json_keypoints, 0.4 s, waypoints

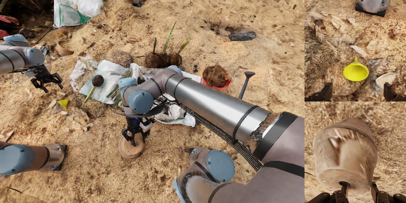R 85 -88 147, -70 -12 -70, 31 -94 -15, 45. L 395 485 96, -48 -15 -87, -31 95 0, 88. Camera 46 -163 788, 38 2 -93, 2 -100 -1
{"right": {"points": [169.8, -74.1, 231.5, 75.5, -57.6, 152.3, 95.3, -118.6, 142.5]}, "left": {"points": [452.0, 503.0, 200.2, 378.1, 535.6, 96.4, 411.7, 433.4, 96.1]}}

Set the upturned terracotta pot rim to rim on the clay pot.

{"right": {"points": [170.0, -74.0, 225.3, 77.1, -62.5, 145.4, 93.7, -113.7, 137.3]}, "left": {"points": [451.9, 503.1, 200.0, 377.9, 535.7, 96.3, 411.5, 433.6, 96.0]}}
